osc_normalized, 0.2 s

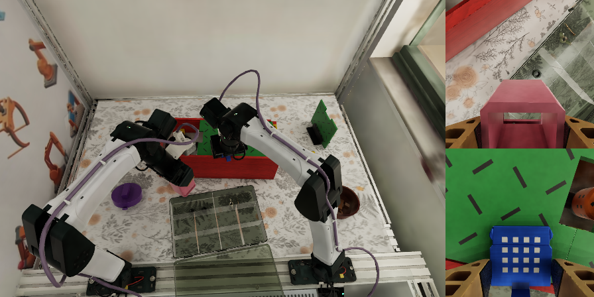R 348 -26 166, 28 5 -96, 18 -98 1, 46. L 253 120 185, 4 -34 -94, -61 -75 25, 54. Camera -102 16 879, 54 -3 -84, -5 -100 1

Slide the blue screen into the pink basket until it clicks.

[0.002, -0.001, 0.001, -0.004, -0.001, -0.002, 0.97, 0.000, 0.000, 0.000, 0.000, 0.000, 0.000, 0.72]
